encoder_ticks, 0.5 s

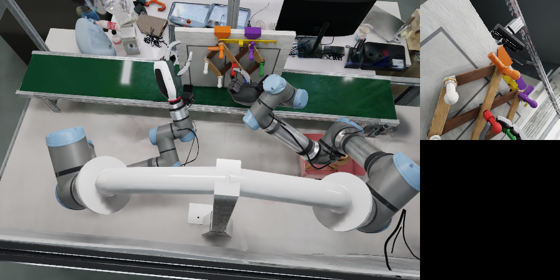R joints 52 -29 105 -251 -117 85, 657 -26 471, 91 38 19, -4 51 -86, 14, tips -36 114 196, -34 144 198, -24 122 123, -46 121 109, -64 115 91. L joints -30 -119 -116 -87 25 -195, 595 181 673, 53 -64 56, 33 76 56, 50, tips 39 98 200, 35 162 201, 26 121 119, 47 120 105, 66 113 87. Camera -203 24 1623, 40 3 -92, 8 -100 0
2641,1719,3241,-813,719,3020,14,-36,114,196,-34,144,198,-24,122,123,-46,121,109,-64,115,91,1705,693,725,1059,2334,-173,50,39,98,200,35,162,201,26,121,119,47,120,105,66,113,87

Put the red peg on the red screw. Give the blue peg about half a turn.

2550,1485,3308,-263,905,3308,0,-36,113,197,-34,144,197,-24,122,123,-46,121,109,-64,115,91,1705,693,725,1059,2334,-173,58,39,99,199,35,162,201,26,121,119,47,120,105,66,113,87
